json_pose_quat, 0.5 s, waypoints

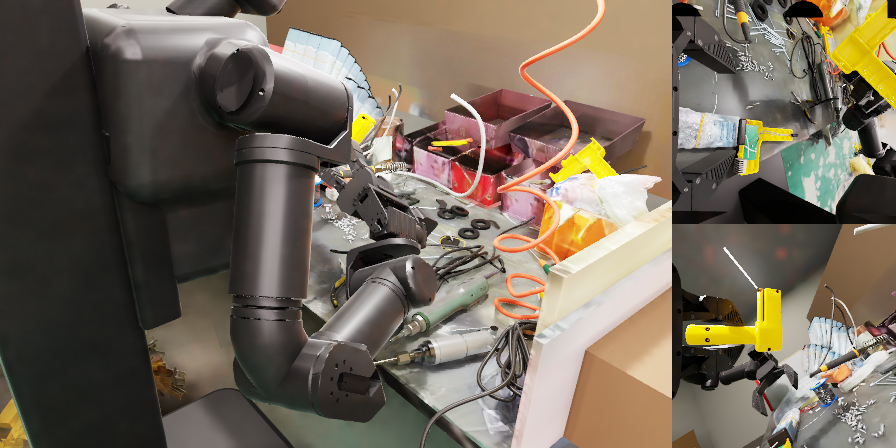R 263 27 232, 22 95 23, -51 31 -80, 30. L 253 214 77, -4 -73 -68, -98 17 -13, 108. Camera -332 -764 602, 54 70 -47, 79 -61 0
{"right": {"position": [0.263, 0.027, 0.232], "rotation": [0.769, -0.570, 0.250, 0.147], "gripper": 0.030}, "left": {"position": [0.253, 0.214, 0.077], "rotation": [0.265, 0.572, -0.716, 0.301], "gripper": 0.108}}

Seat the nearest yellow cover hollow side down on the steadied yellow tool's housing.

{"right": {"rotation": [0.770, -0.569, 0.250, 0.147], "gripper": 0.000}, "left": {"position": [0.234, 0.266, 0.035], "rotation": [0.256, 0.578, -0.750, 0.194]}}
